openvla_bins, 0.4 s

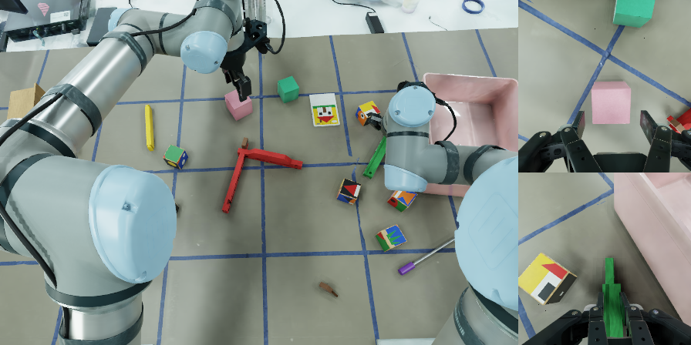R 362 -108 882, 26 4 96, 85 47 -25, 24. L -62 -228 881, 5 41 91, 52 77 -37, 72. Camera 801, -4 -41 -91

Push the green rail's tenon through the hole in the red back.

127 118 107 128 128 128 1 128 128 128 128 128 128 208
